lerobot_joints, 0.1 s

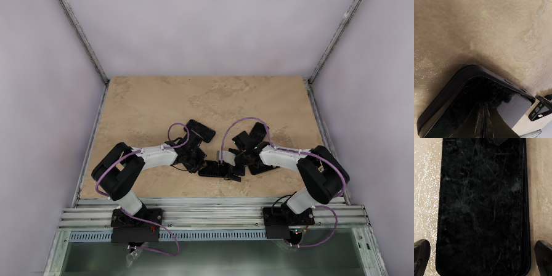R joints 38 89 40 -20 -22 -42, 203 -67 28, 3 50 -87, 99 -11 -2, 87. L joints -43 94 45 -14 18 -85, 223 32 30, 10 -52 -85, 60 -65 47, 0. Camera -172 34 970, 49 -1 -87, -1 -100 1
{"right_j1.pos": 37.9, "right_j2.pos": 88.7, "right_j3.pos": 40.3, "right_j4.pos": -20.2, "right_j5.pos": -21.9, "right_j6.pos": -41.7, "right_grip.pos": 99, "left_j1.pos": -42.7, "left_j2.pos": 94.2, "left_j3.pos": 44.8, "left_j4.pos": -14.0, "left_j5.pos": 18.5, "left_j6.pos": -85.1, "left_grip.pos": 0}

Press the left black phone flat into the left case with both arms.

{"right_j1.pos": 37.8, "right_j2.pos": 88.4, "right_j3.pos": 39.8, "right_j4.pos": -18.9, "right_j5.pos": -21.6, "right_j6.pos": -41.5, "right_grip.pos": 100, "left_j1.pos": -42.7, "left_j2.pos": 94.2, "left_j3.pos": 44.8, "left_j4.pos": -14.0, "left_j5.pos": 18.5, "left_j6.pos": -85.1, "left_grip.pos": 0}
